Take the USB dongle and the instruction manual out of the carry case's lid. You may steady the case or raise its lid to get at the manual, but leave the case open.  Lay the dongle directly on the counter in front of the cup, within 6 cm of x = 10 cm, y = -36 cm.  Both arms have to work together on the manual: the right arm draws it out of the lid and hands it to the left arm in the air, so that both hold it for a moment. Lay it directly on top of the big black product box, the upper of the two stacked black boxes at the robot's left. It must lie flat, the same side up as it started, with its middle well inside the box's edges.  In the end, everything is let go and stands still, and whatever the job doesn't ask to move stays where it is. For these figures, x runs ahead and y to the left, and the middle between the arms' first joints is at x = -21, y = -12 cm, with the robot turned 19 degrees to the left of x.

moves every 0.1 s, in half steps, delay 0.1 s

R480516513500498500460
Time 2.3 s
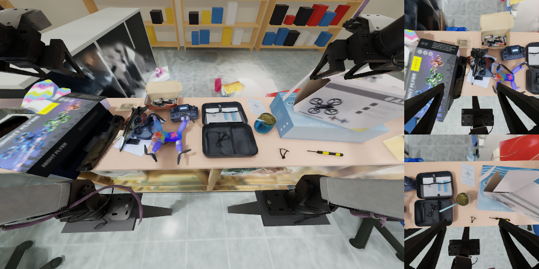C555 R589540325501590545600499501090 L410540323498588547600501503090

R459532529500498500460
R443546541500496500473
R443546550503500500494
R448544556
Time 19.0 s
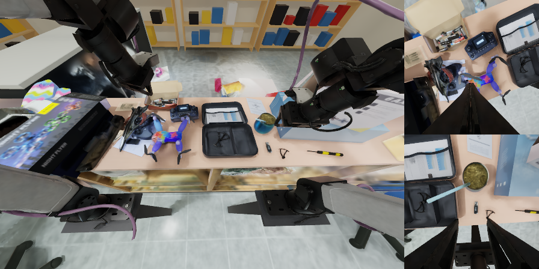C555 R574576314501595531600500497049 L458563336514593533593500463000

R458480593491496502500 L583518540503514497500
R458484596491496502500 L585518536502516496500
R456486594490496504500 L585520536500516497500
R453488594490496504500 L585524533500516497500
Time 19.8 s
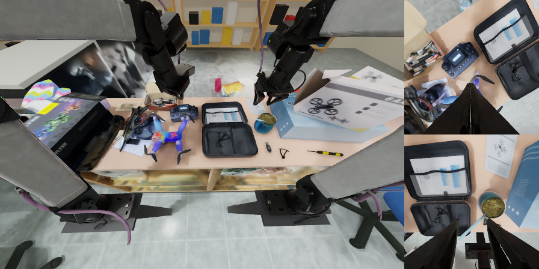C555 R561576341498599511600502502049 L483574345519594528585499447000

R457510572481494503500 L587534526496522496500
R459516562481494503500 L578538520494522497500
R465530551486494502500 L576544520496518498500
R470544541491496502500 L576546520497514497500
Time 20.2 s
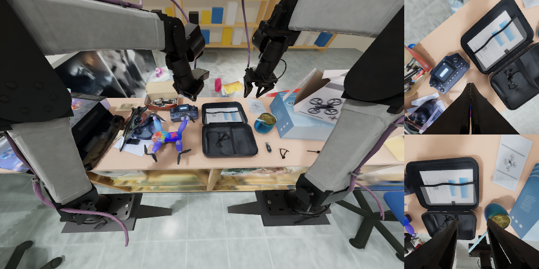C555 R555578353496600503600504504049 L496580349522594524579497439000

R475546531496496501500 L569544516499510499500
R477558534 L566552516499506499500
R480562537 L560552515
R481566539508498503500 L554552518
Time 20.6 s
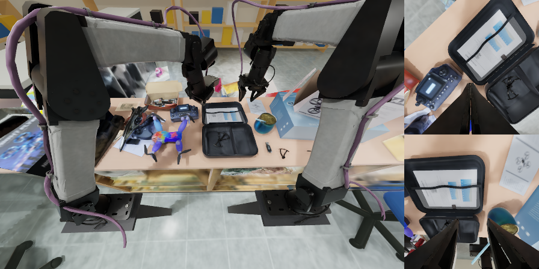C555 R552586355496600496600504505049 L506589352523595522576497435000

R486554532507500502500 L538536514
R485550530507500502500 L532528514
R485544530507500502500 L528522513
R485544528507498502500 L529524514
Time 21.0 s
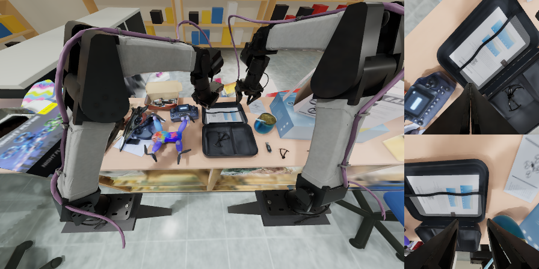C555 R551593358496600497600504505049 L511595353523595522576496435000

R486544523 L526528511
R488540522 L524528508
R488536522 L521522508
R488534522 L519518509
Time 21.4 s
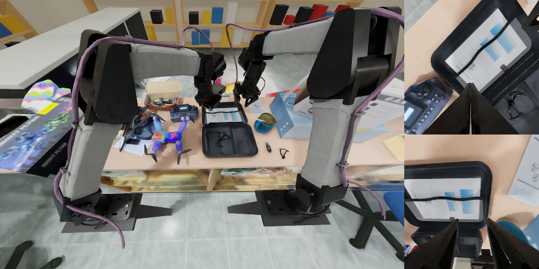C555 R551597359496600497600504505049 L514598354524595522576496435000

R489534521 L519518509
R489534518 L518520508
R491528517 L515518505
R489522515 L511514503
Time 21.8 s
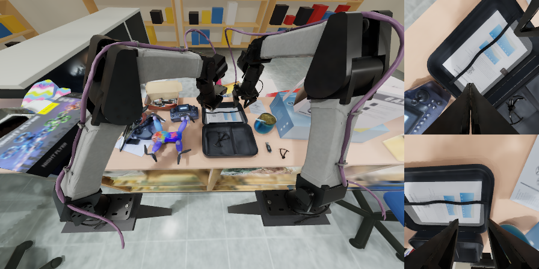C555 R550600360496600497600504505049 L516600355524594522576496435000

R489518515 L508508503
R491518514 L507506505
R491518514 L507506505
R492518512 L506506503
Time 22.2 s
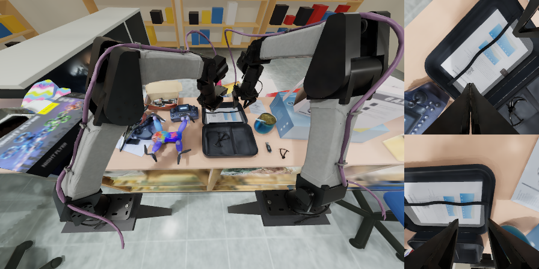C555 R550601360496600497600504505049 L516601355525594522576495435000

R493514510 L504508502
R495508507 L503506500
R497502506 L501504499
hold
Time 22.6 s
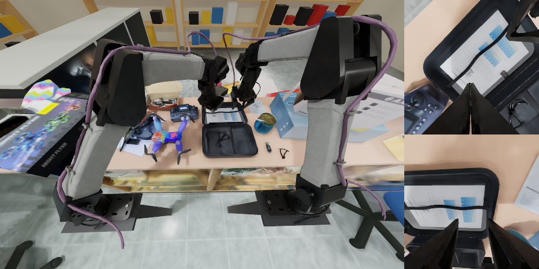C555 R549603361496600498600504506049 L517601355524594522576496435000

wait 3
R501502499 L499524499
R500504497 L497548497497502500500
R500506497 L497564494
R500508497 L493572490
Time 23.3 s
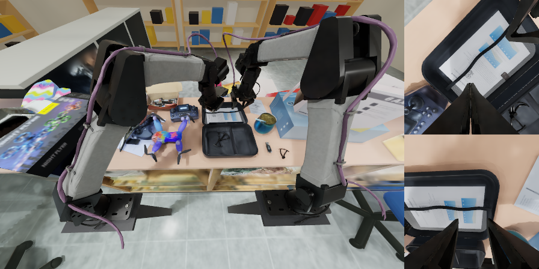C555 R549603361496600499600504506049 L517605355524594522576496435000

R499508499 L492568491
R499508499 L492560494
R497510497 L492548497
R497510497 L487546495
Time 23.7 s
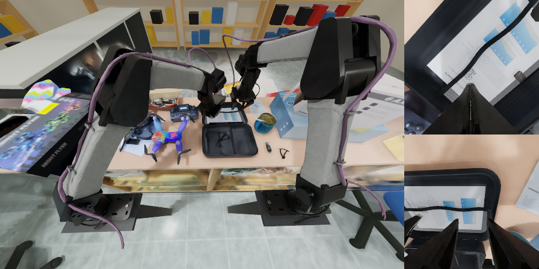C555 R549604361496600498600504506049 L516612354524595522576496435000

R497510497 L471548486
R497508500 L460548483496502504500
R499506499 L450550478493502507500
L442552475491502508500
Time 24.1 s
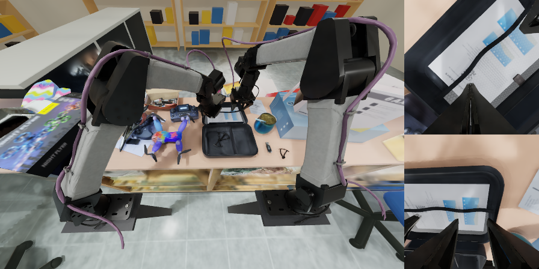C555 R549606360496600498600504506049 L517612355528592526576496435000

L433552474488502511500
L428552471485502514500
L423554470484500518500
L425554468482500519500
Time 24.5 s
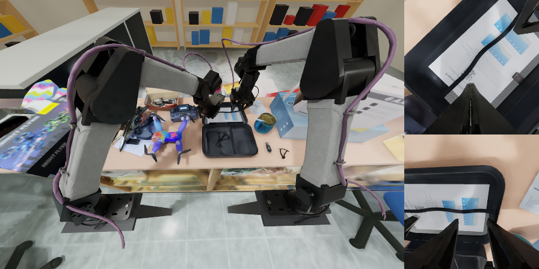C555 R549606360496600498600504506049 L516612355534590528574493433000

L422554468481498520500
L421554467482498522500
L417556465482498522500
L414556465481498523500
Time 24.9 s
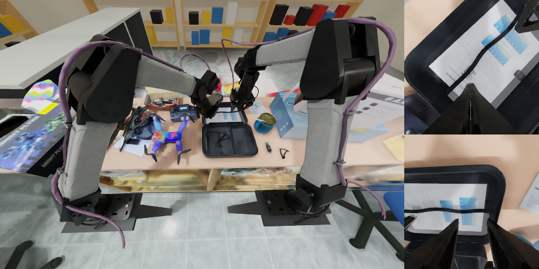C555 R549606360496600498600504506049 L515611355535589529574493433000

L419556465481498523500
L425556466481496523500
L425556466481496523500
L425556466479496525500
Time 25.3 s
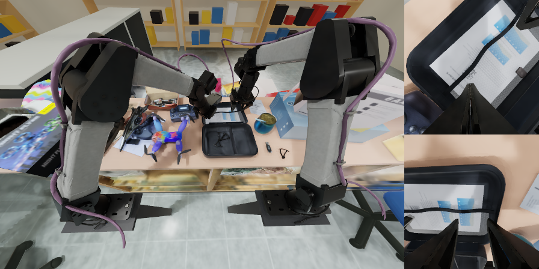C555 R549606360496600498600504506049 L514611355536589529573493432000

L425556466479496525500
L425556466479496525500
L425556466479496525500
L425556466480496526500
L425556466480496526500
L425556466480496526500
R498508504500502500500 L432564464480496526500
R497520506 L439572463480496526500
R497526506500504500500 L446578462480496526500
R497532506 L451582461480496526500
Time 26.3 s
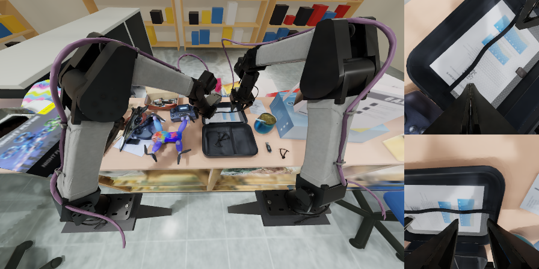C555 R548606361495600499600505505049 L514611355536589529573492432000

R499534501 L452584463480496526500
R499536501 L452584463479496525500
R500534500 L451584464479496525500
R500528500 L451584464479496525500
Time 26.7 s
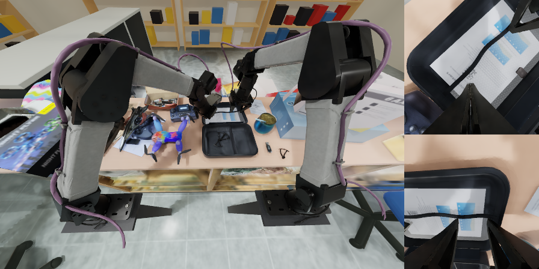C555 R548609361495600499600505504049 L514612355535589529573493432000

R500528500 L451584464481496523500
R500530500 L451584464481496523500
R501530499 L451584464481496523500
R500526497 L451584464481496523500
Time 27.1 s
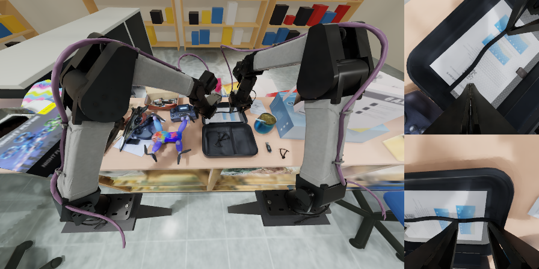C555 R548611361495600500600505504049 L514612355535589529573493432000

R500520497 L451584464481496523500
R500516500 L451584464481496523500
R501516499 L451584464481496523500
R501516499 L451584464481496523500
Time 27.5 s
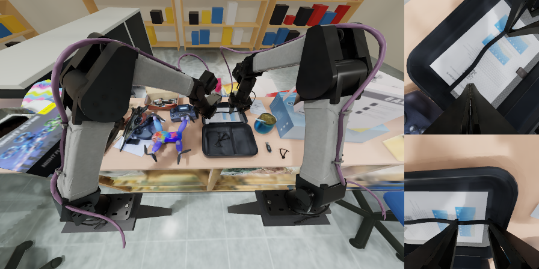C555 R548612361495600500600505504049 L514612355535589529573493432000

R501514499 L451584464481496523500
R501510499 L451584464481496523500
R501510499 L451584464481496523500
R492510500 L451584464481496523500
R482510498 L451584464481496523500
R482510498 L451584464481496523500
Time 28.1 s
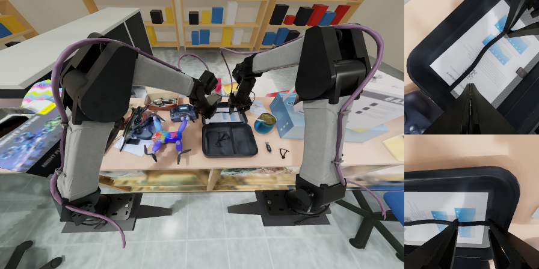C555 R548613361496600499600504504049 L514612355535589529573493432000

R476510498 L451584464481496523500
R476508498 L451584464481496523500
R470508497 L451584464481496523500
R465508497 L451584464481496523500
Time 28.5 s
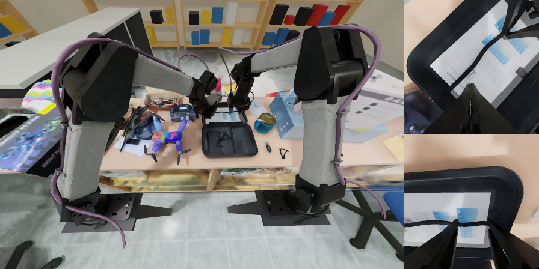C555 R547613361497600499600503503049 L514612355535589529573493432000

R459508497 L451584464481496523500
R453508497 L451584464481496523500
R453510497498498507500 L449584465481496523500
R453510497497498508500 L451584464481496523500
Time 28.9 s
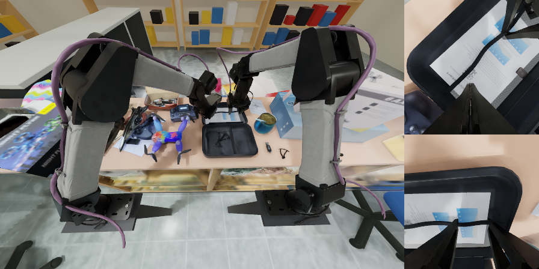C555 R547612361500600499600500502049 L514612355535589529573493432000

R453510497498496510500 L451584464481496523500
R453510497497496511500 L451584464481496523500
R455510495498496513500 L451584464481496523500
R453510497498496513500 L451584464481496523500
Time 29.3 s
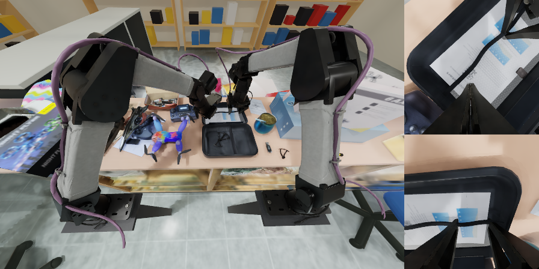C555 R547612361502600499600498502049 L514612355535589529573493433000

R455510495498496513500 L451584464481496523500
R455510495498496513500 L451584464481496523500
R453510497498496513500 L451584464481496523500
R455508495498496518500 L451584464481496523500
R455504495498496524500 L451584464481496523500
R455500495497496530500 L451584464481496523500
R455498495497496535500 L451584464481496523500
R455496495497496538500 L451584464481496523500
R455492495500494538500 L451584464481496523500
R455488495500494538500 L451584464481496523500
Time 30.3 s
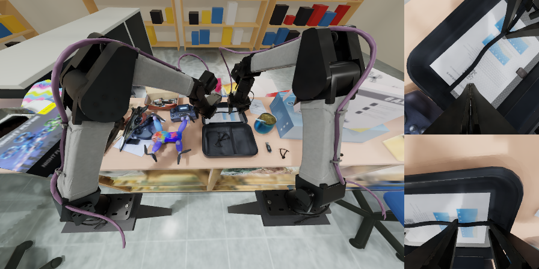C555 R547613361495600498600505501050 L514612355535589529573493433000

R455486495500494541500 L451584464481496523500
R455484495500494541500 L451584464481496523500
R455482495500494541500 L451584464481496523500
R455480495500492541500 L449584465481496523500
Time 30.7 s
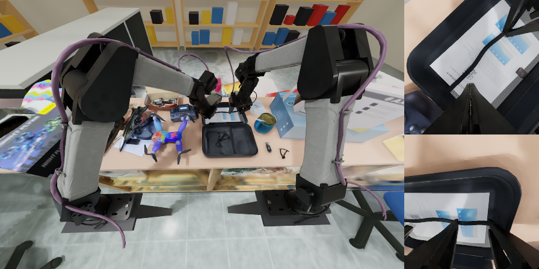C555 R547612361486599498599514500050 L514612355535589529573493433000

R455480495500492541500 L451584464481496523500
R455478495501492543500 L451584464481496523500
R455476495501492543500 L451584464481496523500
R455474495502490541500 L451584464481496523500
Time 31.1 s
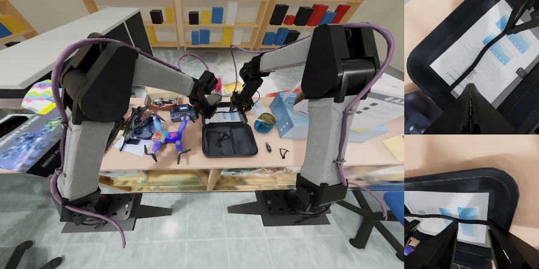C555 R547611361476597497597524499050 L514612355535589529574493433000

R455472495502490541500 L451584464481496523500
R456464494502490544500 L451584464481496523500
R456458494502492547500 L451584464481496523500
R456450494504492548500 L451584464481496523500
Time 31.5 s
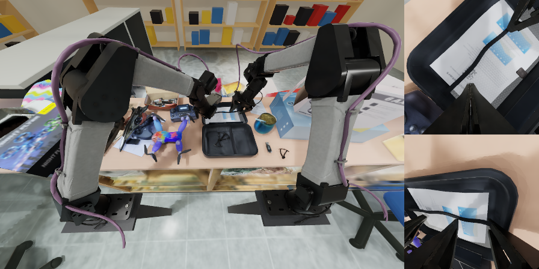C555 R547611361465594497594535499050 L514612355535589529574493433000

R459444494502492550500 L451584464481496523500
R459440494502492550500 L451584464481496523500
R459436497505492550500 L451582464481496523500
R459434497505494550500 L451584464481496523500
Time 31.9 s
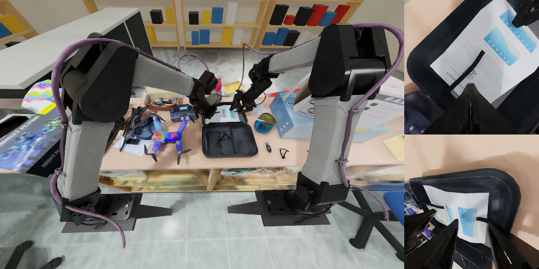C555 R546608362452587496588548499050 L514612355535589529574493433000

R461434495505494550500 L451584464481496523500
R463440496504494540500 L451582464481496523500
R466448496504494531500 L451584464481496523500
R468454494505494526500 L451584464481496523500
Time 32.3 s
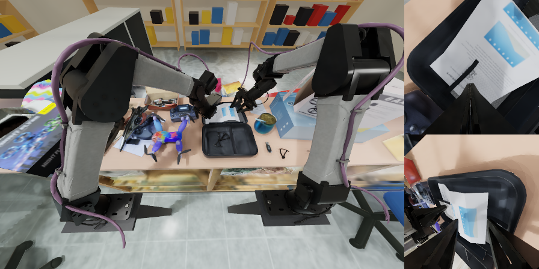C555 R545605362440580497580560498050 L514612355535589529574493433000

R469456496505494520500 L451584464481496523500
R472458496505494520500 L451584464481496523500
R473460497503494519500 L451584464481496523500
R476462498505496517500 L451584464481496523500
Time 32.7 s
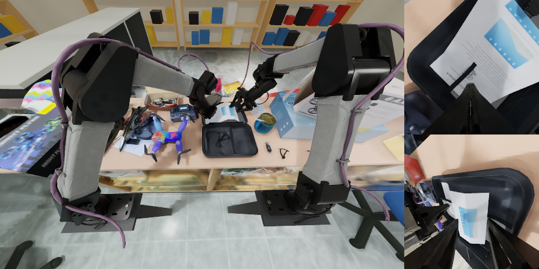C555 R544604361437578496578563499050 L514612355535589529574493433000

R482468501505496512500 L449584465481496523500
R497476506506498503500 L451584464481498523500
R503484506 L451584464481498523500
R507492507504502496500 L451584464481498523500
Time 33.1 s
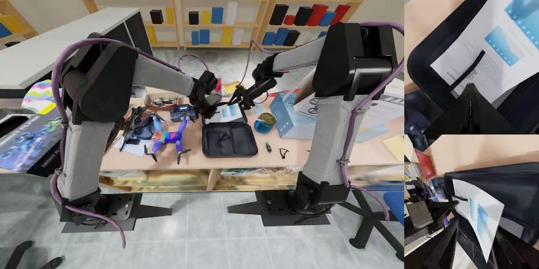C555 R540600360431572495572569501050 L514612355535589529574493433000

R510498507503502494500 L451584464481498523500
R510502505503502494500 L452584463481498523500
R510506505 L452584463481498523500
R510508505 L452584463481498523500
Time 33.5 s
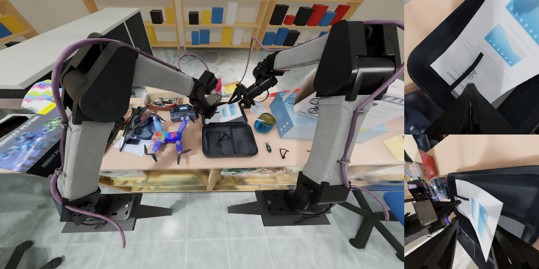C555 R540599361431572495572569502050 L514612355535589529574493433000

R508508503 L451584464481498523500
R507506502 L451584464481498523500
R504504502 L452584463481498523500
R503504500 L452584463481498523500
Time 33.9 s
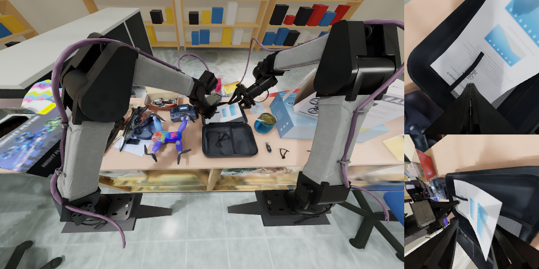C555 R540599361432574496573568502050 L514612355535589529574493433000

L452584463481498523500
L451584464481498523500
L451584464481498523500
R500502497499500501460 L451584464481498523500
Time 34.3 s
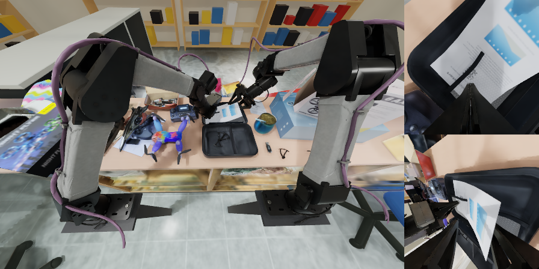C555 R541599361433574496574567502050 L514612355535589529574493433000

R500500497499500501460 L452584463481498523500
R497500497499500501468 L452584463481498523500
R494500497499500501489 L452582463481498523500
R493502495 L451584464481498523500
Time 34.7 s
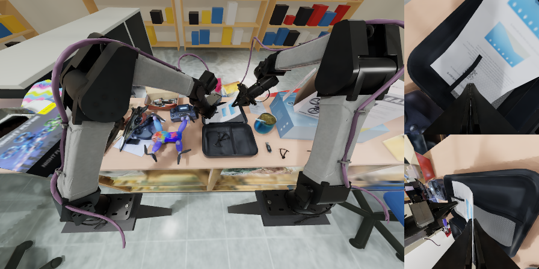C555 R542599361433574497574567501002 L514612355535589529574493433000

R494502497 L451584464481498523500
R494500497 L451584464481498523500
R494498497 L452584463481498523500
R494498497 L452584463481498523500
R494500497 L451584461481498523500
R496500498 L449584462481498523500
R496500498 L452584463481498523500
L452584463481498523500
L452584463481498523500
L451584464481498523500
L451584464481498523500
L451584464481498523500
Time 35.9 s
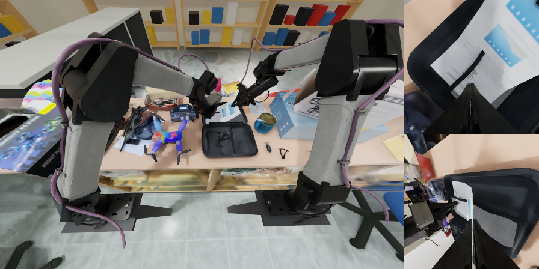C555 R541600361433574497574567501002 L514612355535589529574493433000

L459556467481498523500
L466526474481498523500
L474502480481498523500
L479474486484498521540
R506502500 L491448490488498514540
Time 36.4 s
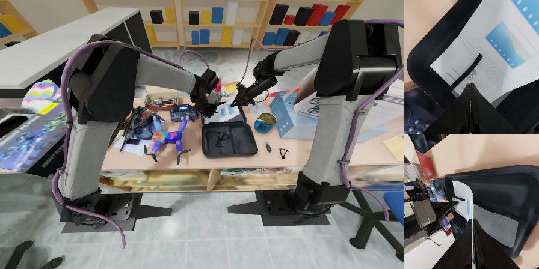C555 R540599361432573496573568502002 L512611355528593525575495434013

R510504502 L500432494491500508537
R504472502 L489414483507504507511
R497440503 L474406469521510508506
R491410502 L457396456534514510500
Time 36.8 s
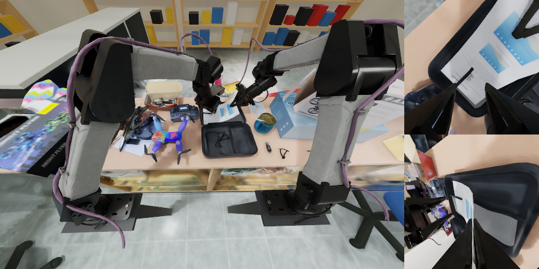C555 R540599361432573496573568501002 L513601355526593526575497434049

R486386505 L458364460546518506500
R480382499 L468352480558518498500
R479390492 L471362486560518497500
R471406483489510500499 L468392486559518500500
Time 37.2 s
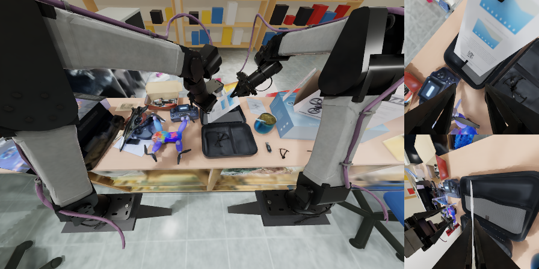C555 R536582362432573498573568504002 L506583346525587542569514429049

R465416480480520502499 L467410484557518502500
R456422475473530506499 L468418483559518503500
R450424478471538507499 L470414485559518500500
R444424481471542510499 L470406485561518498500
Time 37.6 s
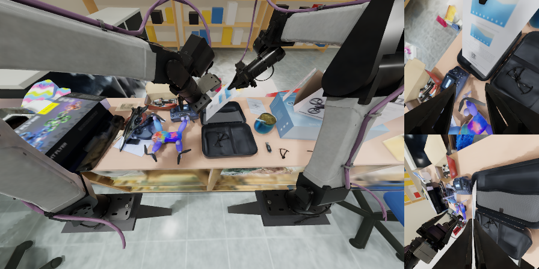C555 R530572359431572496572569491002 L500576341527578556562531428049

R443428482471544510499 L471402486562518497500
R441434486468546510499 L472402485562518497500
R442438490468546510499 L472404482564518499500
R442440493471546510499 L471406480564518499500
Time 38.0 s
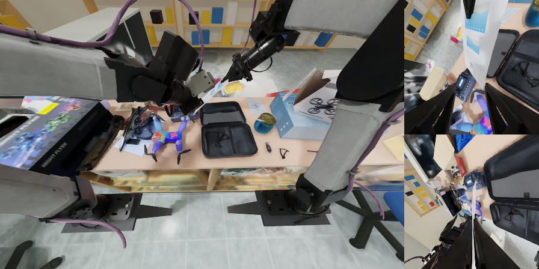C555 R520562354428569499565568468002 L495567337532563571555549432049

R442440493471548510499 L470406479562518497500
R462456503480536508499 L481422488548512496500
R482472513490526504499 L492438497534508496500
R500488521499516501499 L501456504520504495500
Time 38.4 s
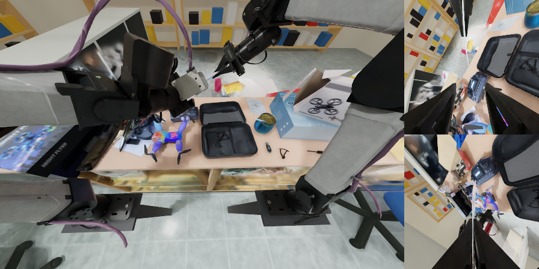C555 R511554350425566501555565447002 L491558333538546580549564441049

R507494523503512500499 L499472501513502496500
R508496520506508497499 L497478500510502496500
R509496519506506497499 L497478500510500496500
R509498516506504497499 L496482498509500495500
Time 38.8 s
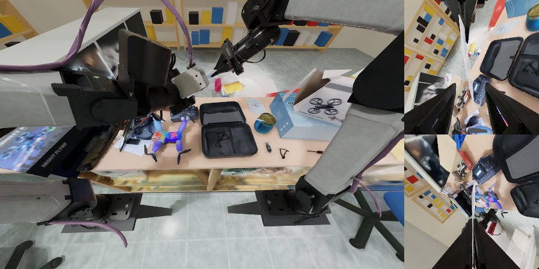C555 R510553351424565503552563443002 L491556333539542582548567443049

R508498515506504497499 L496484498506500495500
R505496512506502497499 L499492499
R503496506
R500496503
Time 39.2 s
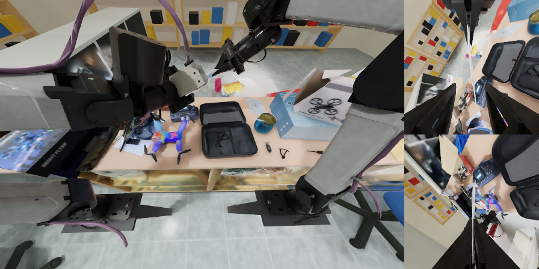C555 R511554352425566505552564443002 L491553333540538583550567445049

R499494501 L500506500
R499494501 L500504500
R500496500
hold
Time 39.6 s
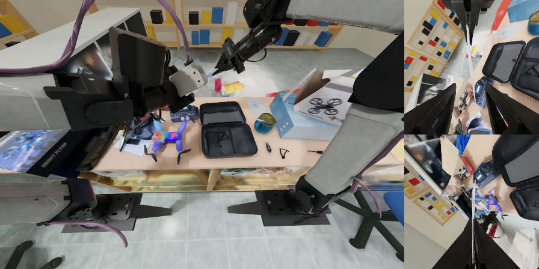C555 R511553353425566506552564444002 L491553333540538583550567445049

hold
hold
hold
hold
hold
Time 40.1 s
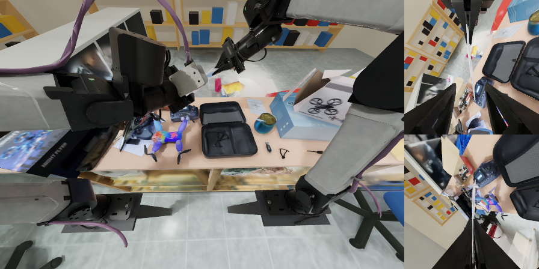C555 R511553353425566506552565444002 L491553333540538583550567445049

L506510516
L516516532
L522520542
L525512548
L525490545504500496500
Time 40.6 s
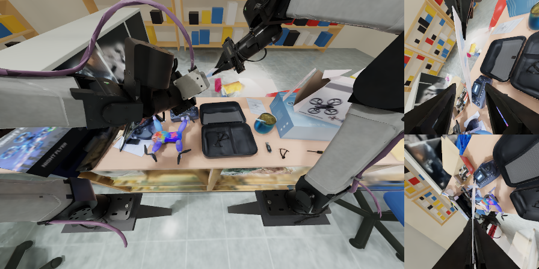C555 R511553353425566506553565445002 L492560336538543582548567443049

L521472535507502493500
L520472531509502495500
L514478528509500495500
L516486529507500496500
